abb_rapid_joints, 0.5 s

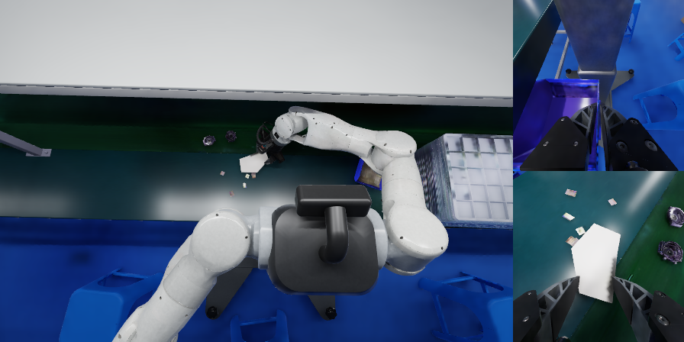R joints -27 -73 -1 -82 6 21 60, 331 105 22, -18 37 -91, 81 59 7, 49. L joints -13 54 84 -121 33 -14 -40, -31 162 -54, 0 -59 -81, -100 -1 0, 3. Camera -9 135 1030, 26 0 -96, 3 -100 1
T_ROB_R: MoveAbsJ [-26.9,-73.4,-0.6,-81.7,5.9,21.1,59.6], vmax, fine, tool0;
T_ROB_R: g_MoveTo 49.0;
T_ROB_L: MoveAbsJ [-12.8,54.1,83.6,-120.6,33.2,-14.5,-40.3], vmax, fine, tool0;
T_ROB_L: g_MoveTo 3.3;

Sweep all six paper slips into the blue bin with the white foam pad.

T_ROB_R: MoveAbsJ [-28.3,-71.3,-1.4,-87.9,5.3,25.3,57.9], vmax, fine, tool0;
T_ROB_R: g_MoveTo 38.3;
T_ROB_L: g_MoveTo 0.0;
